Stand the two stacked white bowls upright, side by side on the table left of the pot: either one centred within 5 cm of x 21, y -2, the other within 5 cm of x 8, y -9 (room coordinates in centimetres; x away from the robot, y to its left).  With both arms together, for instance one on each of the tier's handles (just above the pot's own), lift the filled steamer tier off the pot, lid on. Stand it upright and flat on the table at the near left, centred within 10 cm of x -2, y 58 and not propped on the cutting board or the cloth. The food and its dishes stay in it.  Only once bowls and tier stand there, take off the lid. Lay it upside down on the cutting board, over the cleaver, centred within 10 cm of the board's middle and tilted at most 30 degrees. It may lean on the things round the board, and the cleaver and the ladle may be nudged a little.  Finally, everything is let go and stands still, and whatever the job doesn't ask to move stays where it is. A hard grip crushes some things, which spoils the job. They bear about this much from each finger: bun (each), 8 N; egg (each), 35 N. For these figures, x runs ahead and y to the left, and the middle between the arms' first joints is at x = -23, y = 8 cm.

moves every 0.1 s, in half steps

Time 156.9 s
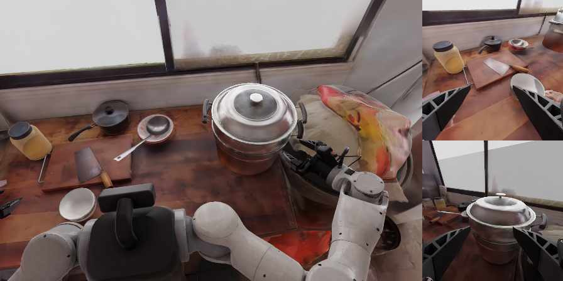C553 R571680378443526578580498560080e563653264 L321714344528559576594499466080e357695243

L519516510494506495493
L538532522491514491493
L565556537483524484483
L580572544478528480486e454462538
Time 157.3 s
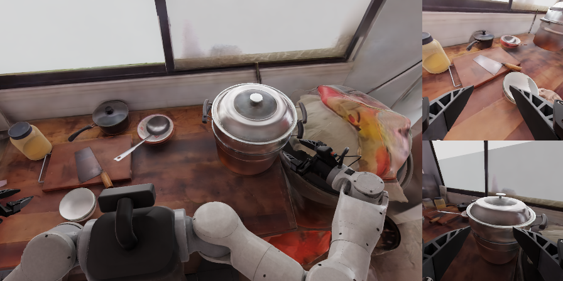C553 R571680378443526578580498560080e563653264 L330721350542561567589489455065e353693247

L588578549476532479479e447454551
L586584545474532481486
L567566535480524484486
L550548527485518488492
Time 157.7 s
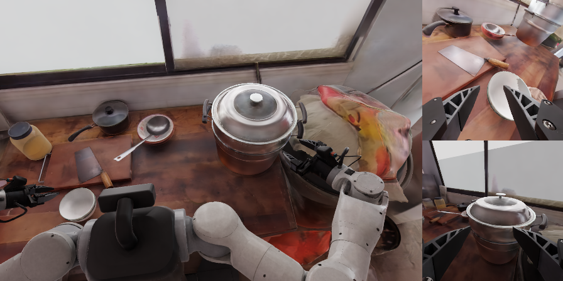C553 R571680378443526578580498560080e563653264 L346735359562563547575470442043e343686258

L523526514493508493500
L506508503
hold
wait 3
L503514506500500500495
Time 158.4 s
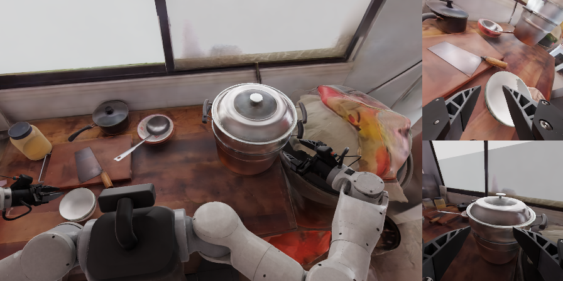C553 R571680378443526578580498560080e563653264 L348738360564563544574467441040e342685262

L511528511500500502495
L515540512500500502492
L519540512500502500494
L519540510498502498492
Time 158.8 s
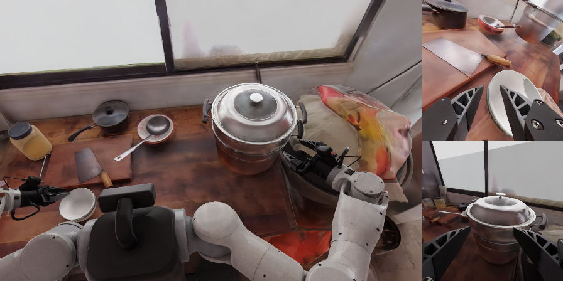C553 R571680378443526578580498560080e563653264 L351745362563563545574468441030e341684263

L515536510498500500495
L508522505500500500471
L504506502500502500473
L500500500500500500487
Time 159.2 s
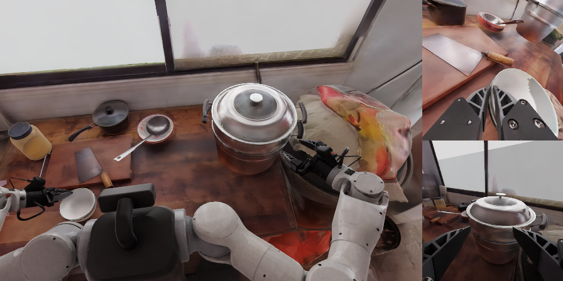C553 R571680378443526578580498560080e563653264 L352749363564563544574468441005e340684265

hold
hold
hold
L502480500
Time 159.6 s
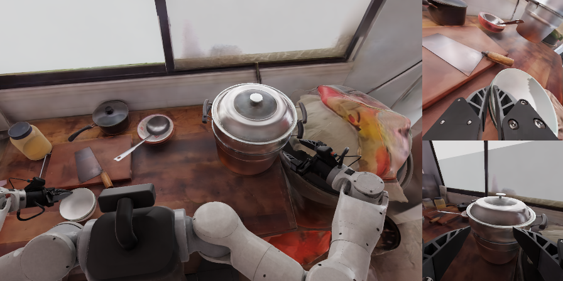C553 R571680378443526578580498560080e563653264 L352748363563563544574468441005e340684265

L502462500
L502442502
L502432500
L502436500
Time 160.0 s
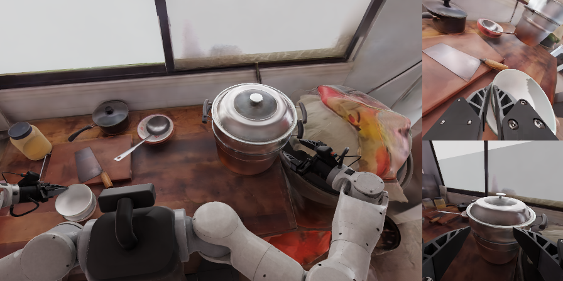C553 R571680378443526578580498560080e563653264 L353737363563563544574468441002e341684263

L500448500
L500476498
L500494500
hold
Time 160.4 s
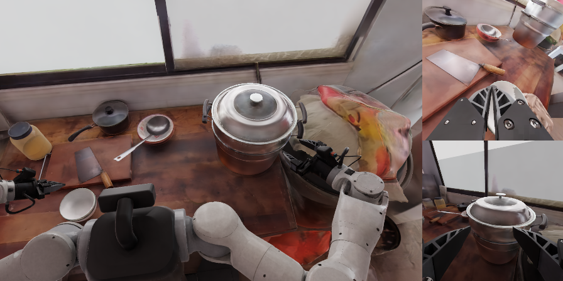C553 R571680378443526578580498560080e563653264 L353732364563563545574468440000e341684262

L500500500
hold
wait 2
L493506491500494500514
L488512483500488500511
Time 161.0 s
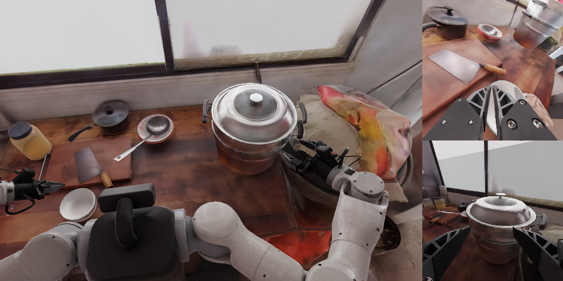C553 R571680378443526578580498560080e563653264 L352732363562563546575468443007e342685260

L481522472500480500526
L477526468500476500518
L481524470498478500521
L486518477498484500512
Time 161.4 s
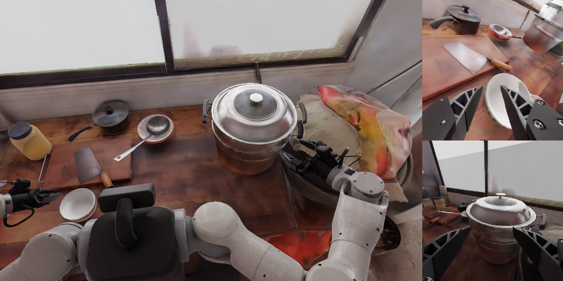C553 R571680378443526578580498560080e563653264 L348736357555563555583468455036e348690252

L493510487500492500506
L497504494
L500502498
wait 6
L505516507
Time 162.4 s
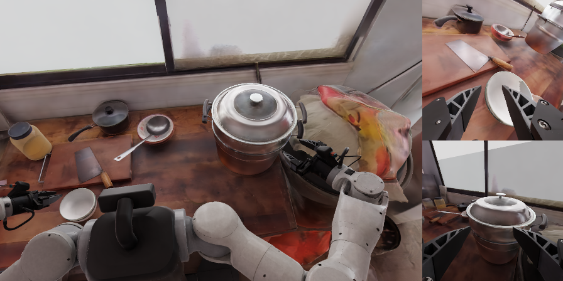C553 R571680378443526578580498560080e563653264 L347738356553563556584468457039e349691251

L509530511
L515534516500500498491
L514536520500500500491
L514536518502502500490
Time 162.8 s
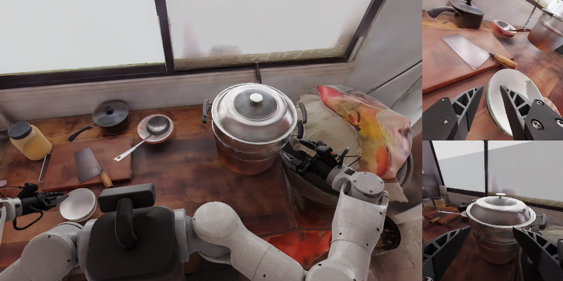C553 R571680378443526578580498560080e563653264 L350746359553564556584468457030e349692252

L513534515502502498495
L505518511500500498471
L499502506500500500473
L500496504500500500487
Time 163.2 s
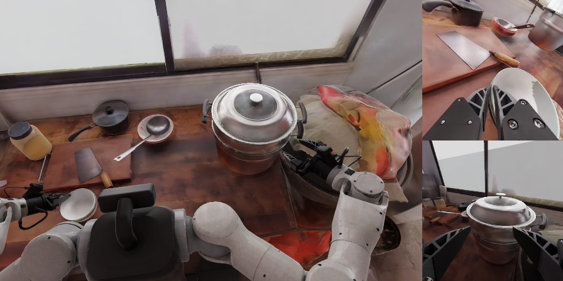C553 R571680378443526578580498560080e563653264 L351749360554563556584467456005e348693254

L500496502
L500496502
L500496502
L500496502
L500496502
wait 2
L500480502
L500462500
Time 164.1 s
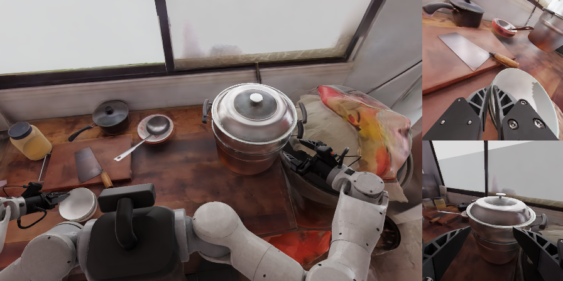C553 R571680378443526578580498560080e563653264 L351746361553563556584467457003e348692254

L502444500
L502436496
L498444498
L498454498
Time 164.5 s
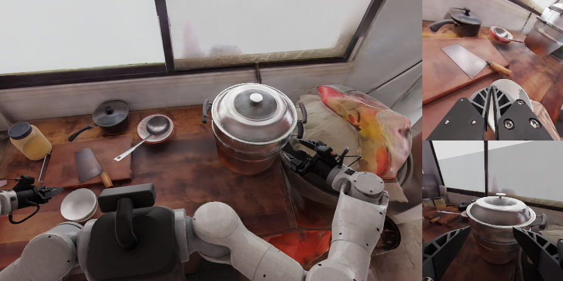C553 R571680378443526578580498560080e563653264 L351734361554563556584467456000e348691253

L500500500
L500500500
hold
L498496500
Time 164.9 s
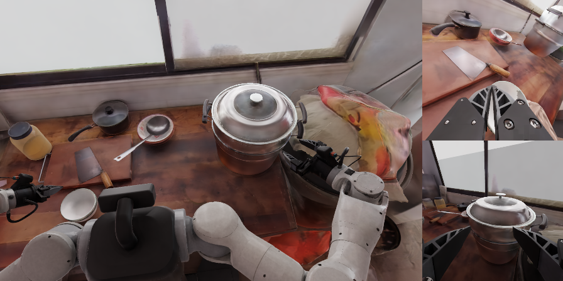C553 R571680378443526578580498560080e563653264 L351732361554563556584468456000e348691253

L500504498
L500504496
L502524496498500500514
L505544494498500500512
L505554492498498500523
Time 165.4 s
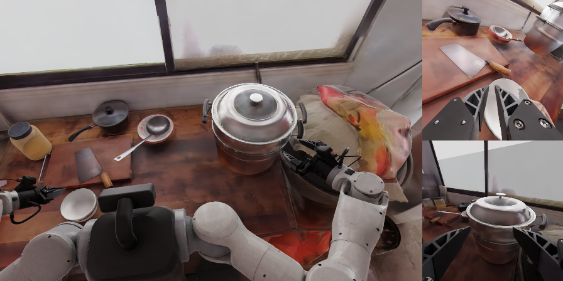C553 R571680378443526578580498560080e563653264 L352737361554563556584467456015e348691253

L503554494498498500516
L500550496498498500507
L498546498
L498540498
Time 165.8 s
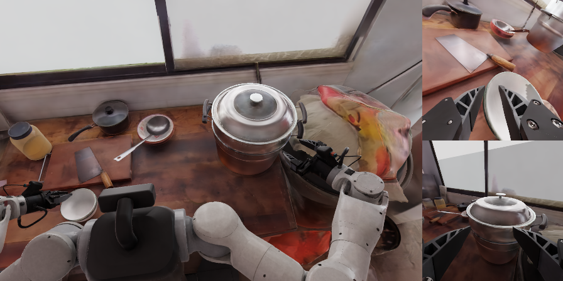C553 R571680378443526578580498560080e563653264 L353746360554563556584467457026e349692253

L498538498
L496524500
L496510500
L496502500
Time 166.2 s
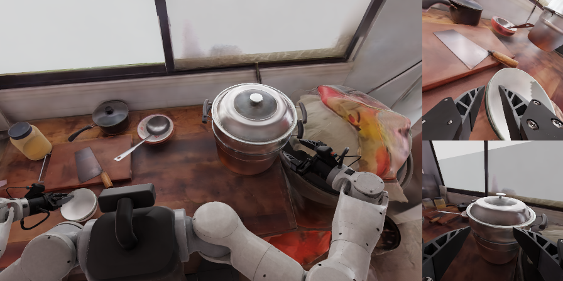C553 R571680378443526578580498560080e563653264 L353750360554563556584466457026e349693253

L496502500
L496504500
L498504500
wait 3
L496500502500500500492
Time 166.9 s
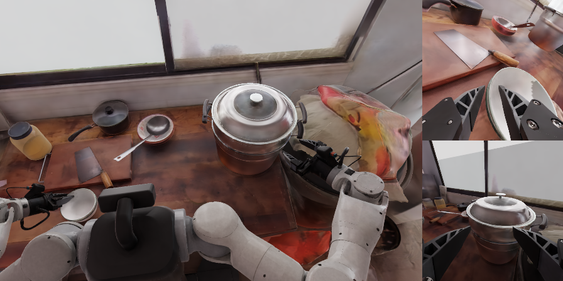C553 R571680378443526578580498560080e563653264 L352750360553564556584467457025e348693253

L494498503500500500492
L496498502500500500477
L500498500500500500481
L502498500500500500493
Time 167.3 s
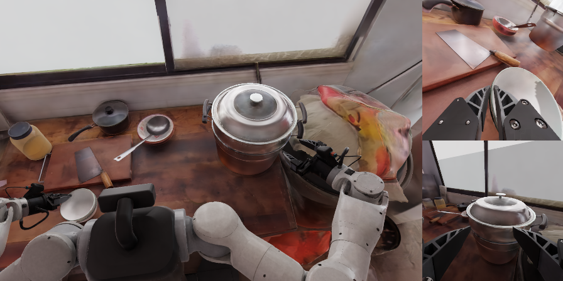C553 R571680378443526578580498560080e563653264 L352750360553564556584467457007e348693254

L502498500500500500494
L502498500500500498494
hold
L500498500500500500514
L502496500500500500510
L502496500500500500506
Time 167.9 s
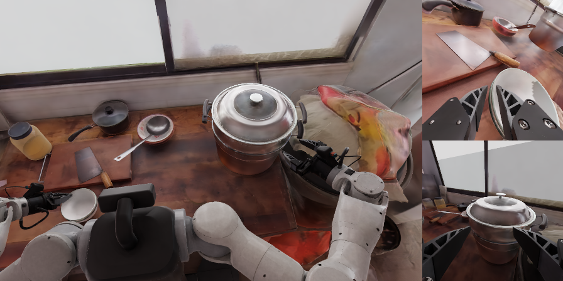C553 R571680378443526578580498560080e563653264 L352749361553564556584467457017e348693254

L502498498
hold
hold
hold
hold
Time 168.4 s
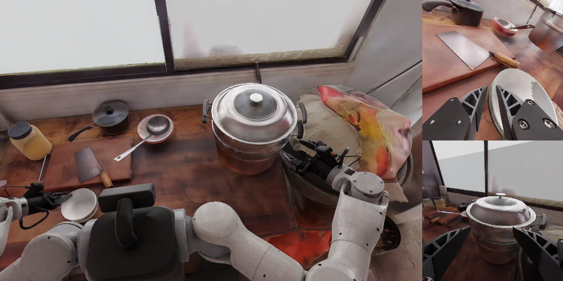C553 R571680378443526578580498560080e563653264 L352749361553564556584467457016e348693254

L500500498500500500484
L500500498500500500484
hold
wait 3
L500496500
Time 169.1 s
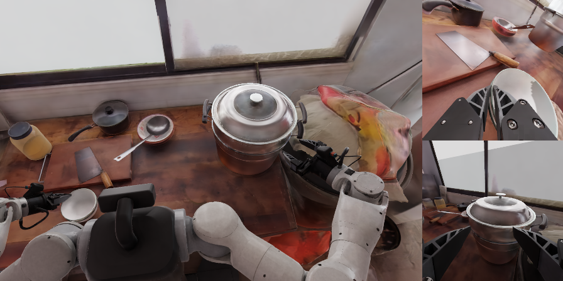C553 R571680378443526578580498560080e563653264 L352749360553564556584467457004e348693253

L500492500
L500486502
L500482502
L500478502
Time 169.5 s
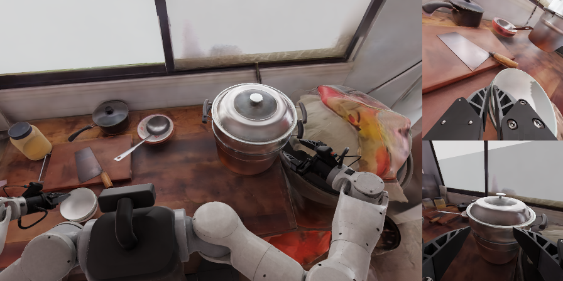C553 R571680378443526578580498560080e563653264 L352747360553564556584467458004e349692253

L500476502
L502484502
L502492502
hold
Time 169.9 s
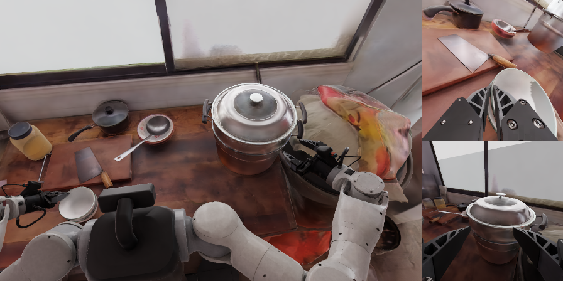C553 R571680378443526578580498560080e563653264 L352745360553564556584467458004e349692253

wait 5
L500474500
L500448500
L517432508502504500497
L535430512502508500497
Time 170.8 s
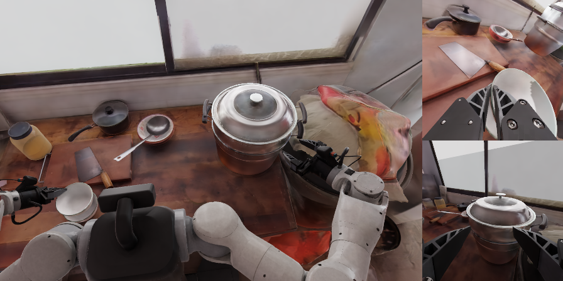C553 R571680378443526578580498560080e563653264 L354734361554563555583466456004e348691253

L580458522502516502497
L615488532502520502497
L635500532500524500497
L633500534500524500497e467476549
